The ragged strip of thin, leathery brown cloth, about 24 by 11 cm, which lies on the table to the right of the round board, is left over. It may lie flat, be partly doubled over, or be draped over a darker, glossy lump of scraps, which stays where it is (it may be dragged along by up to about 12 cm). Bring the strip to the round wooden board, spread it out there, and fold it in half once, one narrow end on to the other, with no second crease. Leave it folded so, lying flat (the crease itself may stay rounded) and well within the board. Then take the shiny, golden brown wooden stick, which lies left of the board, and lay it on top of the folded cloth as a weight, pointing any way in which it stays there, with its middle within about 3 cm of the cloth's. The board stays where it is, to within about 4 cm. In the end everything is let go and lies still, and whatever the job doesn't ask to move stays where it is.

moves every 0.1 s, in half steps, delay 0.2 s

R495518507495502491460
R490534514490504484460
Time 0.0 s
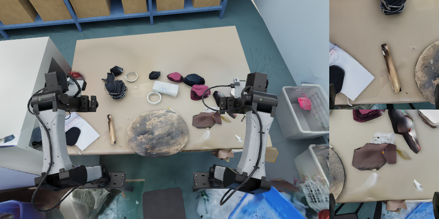C561 R571668344500589546600499501099 L409669348501588547600500498098

R483564528481510467473
R484584538477516456491
R486608546471524443500
R492614549471530432500
R494612552472530426500
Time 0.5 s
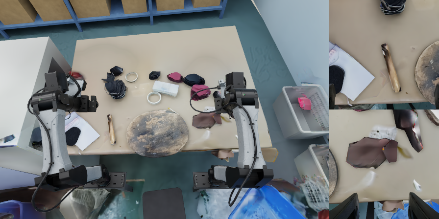C561 R564680349512593536599485506051 L409669348501588547600500498098

R495608556476530423500
R495604556480528422500
R494598560484524422500
R505582558503518446500
R518576550516512466500
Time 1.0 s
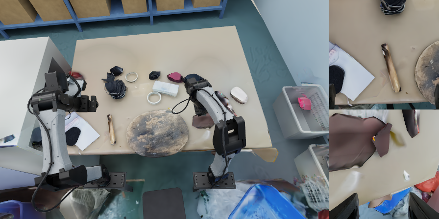C561 R558709357555583503583445510051 L409669348501588547600500498098

R525548532521508483500
R526540512510504486500
R524526504504502488500
R517512505502502490500
R513502506503502492500
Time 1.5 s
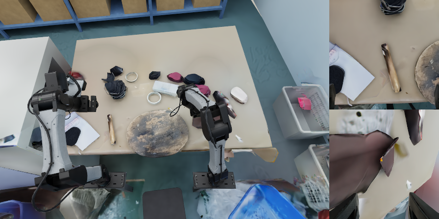C561 R558724363568574501573432504051 L409669348501588547600500498098

R511500508503502492500
R511500508503502492500
R511500508505500493500
R509500508505500495500
R506498503
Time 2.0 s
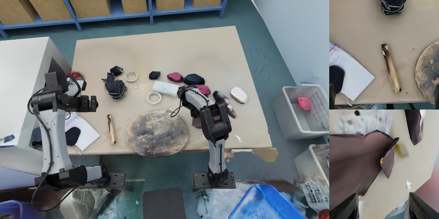C561 R559725363569572501572431504051 L409669348501588547600500498098

hold
hold
hold
hold
hold
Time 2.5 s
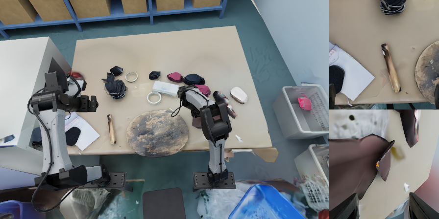C561 R560725364571571502571429503051 L409669348501588547600500498098

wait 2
R508516501
R518534501
R533550499
R541556497494498499500
R549542496490496496500
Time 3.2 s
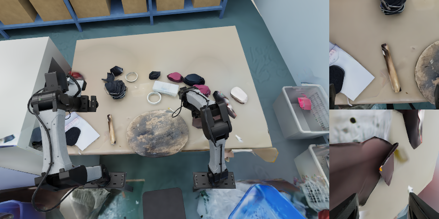C561 R562729364570571503571430500051 L409669348501588547600500498098

R555524497490496496500
R557502499492494497500
R559488502492492499500
R555466501494492499500
R552446506498492500500
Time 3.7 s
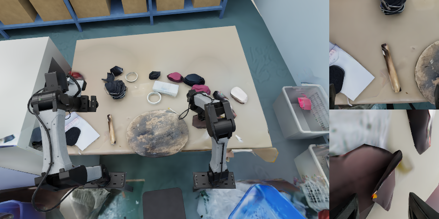C561 R573738364570571500571430499051 L409669348501588547600500498098

R555442509502492500500
R561444512504492501500
R564466506500492500500
R564484504498492500500
R550500502496490499500
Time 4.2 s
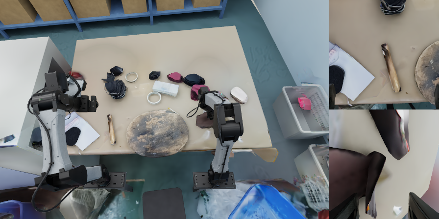C561 R586733364570571499571430500051 L409669348501588547600500498098

R538506502496490499500
R520498501496490499500
R508490501496492499500
R501486504498494500500
R499484506
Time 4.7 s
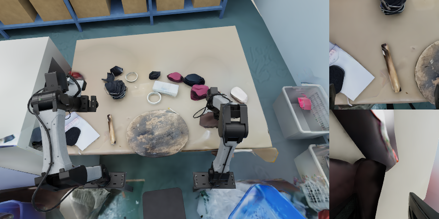C561 R595736364570571500571430501051 L409669348501588547600500498098

R499486506
R499484506
R499486506
R499486506
R499486506
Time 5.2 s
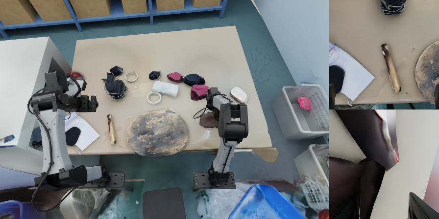C561 R595736364570571500571430503051 L409669348501588547600500498098

R499488504
R499492504
R500496502
hold
hold
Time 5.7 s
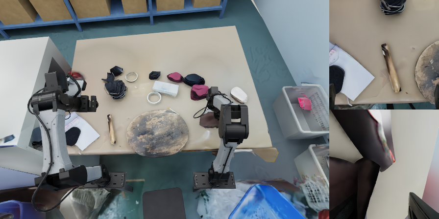C561 R595735365570571501571430503051 L409669348501588547600500498098

hold
hold
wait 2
R496502501501500504460
R494506501501500508460
R488510502501500518472
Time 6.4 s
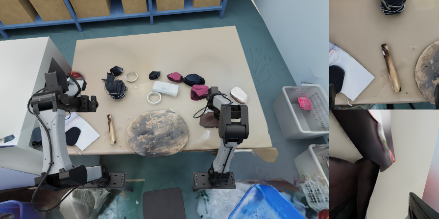C561 R595735365570571501571430503040 L409669348501588547600500498098

R482516501499500528489
R479516503499500540491
R479514507502500551491
R478510509501498567491
R476508510501496581491
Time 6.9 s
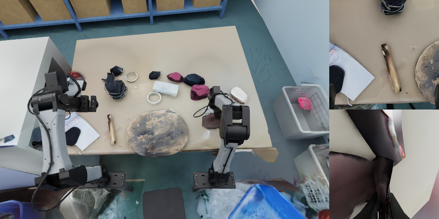C561 R594736364562578500578438503011 L409669348501588547600500498098

R469508513503496594491
R461508516504494600491
R454512519507492603491
R450520522507492605491
R446532520505492608491
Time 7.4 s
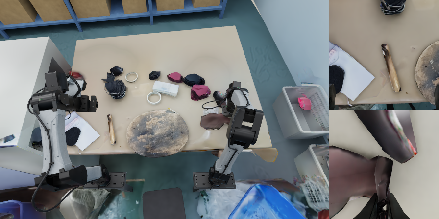C561 R596733363521598498598479499011 L409669348501588547600500498098

R446532520506492608491
R447526524509494603491
R449520528514496600491
R454518531515498583491
R463516530517500568491
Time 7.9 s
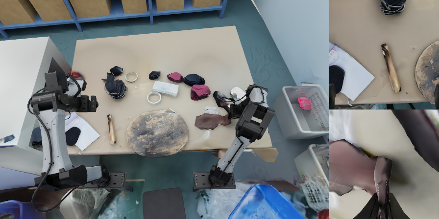C561 R592735361462592493592538498010 L409669348501588547600500498098

R471512528517500545491
R478508525513502531491
R483508519509502522491
R485512516505504517491
R486516512503504517491
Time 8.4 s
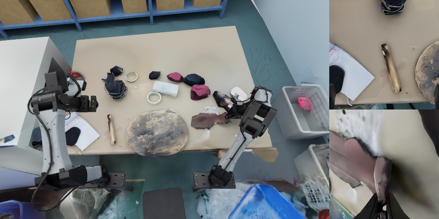C561 R589736363438578496578562502010 L409669348501588547600500498098

R486518510501504516491
R489514508502504512491
R493506505503504509491
R497498504
hold
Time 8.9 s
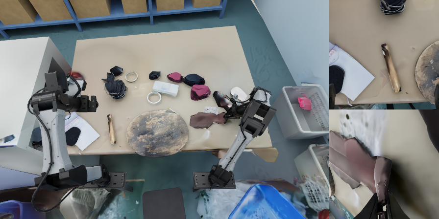C561 R587738365433574498574567502010 L409669348501588547600500498098

hold
hold
hold
hold
R502502498498500498523
R506502499498500498523
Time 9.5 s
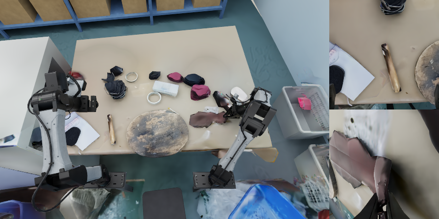C561 R587738365432573500573568502010 L409669348501588547600500498098

R518488499499500494516
R533474499498500489500
R540458501499498480500
R542454501499498469500
R529456497499498455500
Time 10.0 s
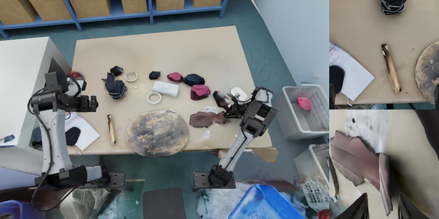C561 R589735365433574500574567502032 L409669348501588547600500498098

R519450497499500443500
R505442495500500437500
R491448490496502439500
R492466487492504448500
R501476484491506456500
